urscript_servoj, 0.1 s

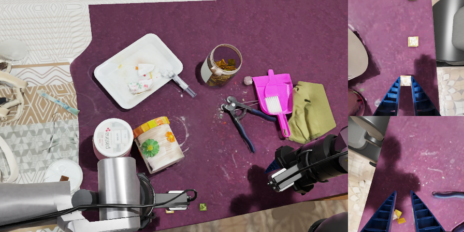R joints -63 -85 86 -122 92 -51 24, 236 -226 62, -12 24 -96, 89 45 0, 27. L joints -45 66 -73 -139 -128 -66 -86, 181 127 45, 0 -25 -97, -100 -1 0, 19. Camera 156 190 859, 30 -18 -94, -5 -98 17
servoj([-1.1061, -1.4811, 1.4955, -2.1350, 1.6064, -0.8950, 0.4147]) # right
rq_move(187) # right
servoj([-0.7933, 1.1469, -1.2684, -2.4309, -2.2324, -1.1574, -1.4967]) # left
rq_move(208) # left

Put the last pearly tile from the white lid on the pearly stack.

servoj([-1.0956, -1.5202, 1.4856, -1.9573, 1.4452, -0.9333, 0.0435]) # right
rq_move(186) # right
servoj([-0.7862, 0.9785, -1.2907, -2.4349, -2.3353, -1.2740, -1.6407]) # left
rq_move(227) # left
